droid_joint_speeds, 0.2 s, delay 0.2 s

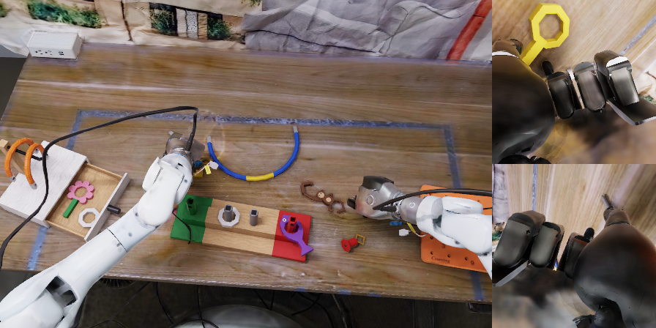R joints -50 -62 -13 -101 -94 45 -10, 533 -296 54, 46 -20 -87, -40 -92 0, 27, tips 0 -143 243, -1 -180 243, 9 -146 145, 33 -145 138, 48 -147 128. L joints 30 32 49 -93 73 24 -50, 608 165 11, -2 25 -97, 100 7 0, 34, tips -38 148 232, -37 191 232, -13 155 133, 7 158 128, 24 168 121. Camera -8 -32 1105, 51 4 -86, 8 -100 0

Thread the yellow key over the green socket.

[0.00, 0.00, 0.00, 0.00, 0.00, 0.00, 0.00, 0.69, 0.000, 0.000, 0.000, 0.000, 0.000, 0.000, 0.000, 0.000, 0.000, 0.000, 0.000, 0.000, 0.000, 0.000, 0.000, 0.00, 0.00, 0.00, 0.00, 0.00, 0.00, 0.00, 0.87, 0.023, 0.048, -0.018, 0.020, -0.066, -0.020, 0.000, 0.000, 0.000, 0.000, 0.000, 0.000, 0.000, 0.000, 0.000]
